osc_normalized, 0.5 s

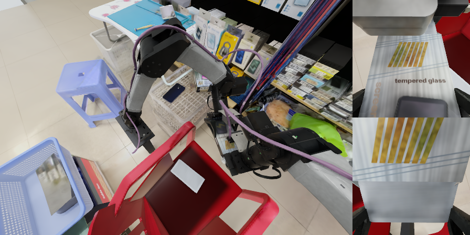R 198 -27 557, 1 1 -100, 89 -45 0, 75. L 254 82 557, -41 -74 -53, -88 47 3, 80. Camera -20 62 1044, 30 36 -88, 76 -65 0

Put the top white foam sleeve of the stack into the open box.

[0.050, 0.095, -0.002, -0.007, 0.004, -0.011, -0.57, 0.003, 0.002, 0.001, 0.000, 0.000, 0.000, -0.70]
